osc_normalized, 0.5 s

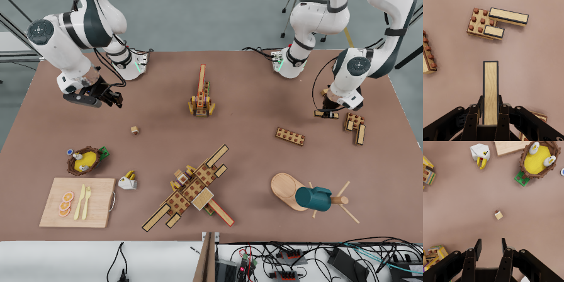R 412 -414 280, 0 0 -100, -21 -98 0, 43. L 376 615 115, 1 23 -97, 99 -13 -2, 31. Camera 827 28 939, -34 -2 -94, 0 100 -2

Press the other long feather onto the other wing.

[0.000, 0.000, 0.000, 0.000, 0.000, 0.000, 0.04, -0.119, 0.356, 0.002, 0.000, -0.004, 0.183, 1.00]
